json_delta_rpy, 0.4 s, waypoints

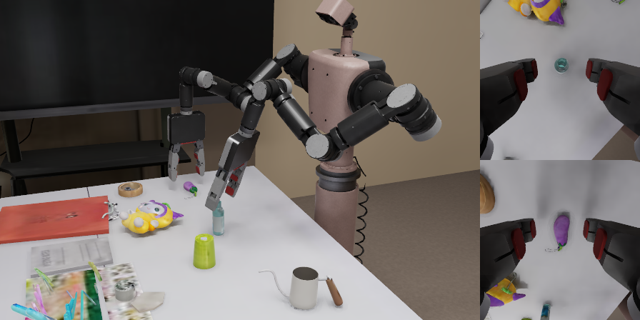R 477 -377 59, 1 -5 -100, -99 -13 -1, 106. L 472 50 131, 23 -28 -93, -78 -62 -1, 106. Camera 995 1675 895, -32 -88 -34, -94 34 0

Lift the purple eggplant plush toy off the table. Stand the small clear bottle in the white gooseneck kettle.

{"right": {"position": {"x": -6.8, "y": 1.2, "z": -0.6}, "rotation": {"roll": 0.4, "pitch": 1.0, "yaw": -1.2}, "grip": 0.99}, "left": {"position": {"x": -1.3, "y": 0.4, "z": -1.9}, "rotation": {"roll": -0.2, "pitch": 0.2, "yaw": -0.3}}}
